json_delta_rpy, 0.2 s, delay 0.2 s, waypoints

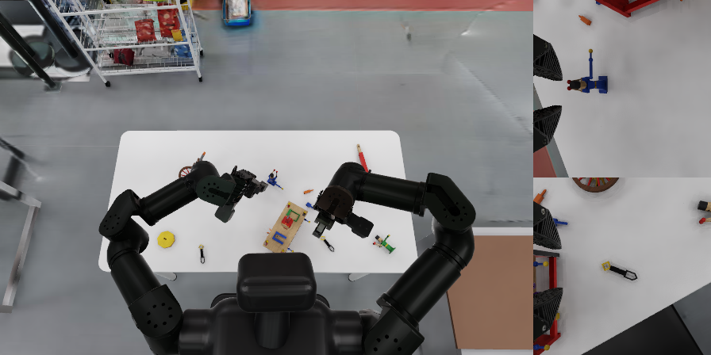R 332 -171 153, 0 1 -100, -87 50 0, 44. L 497 48 158, 45 -27 -85, 56 82 4, 29. Camera 29 1 1346, 37 1 -93, 1 -100 -1

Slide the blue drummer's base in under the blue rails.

{"right": {"position": {"x": -0.9, "y": -0.9, "z": -1.3}, "rotation": {"roll": 0.2, "pitch": 0.3, "yaw": -0.4}, "grip": 0.48}, "left": {"position": {"x": 15.8, "y": -19.1, "z": -11.8}, "rotation": {"roll": -0.5, "pitch": 1.4, "yaw": 0.1}, "grip": 0.30}}
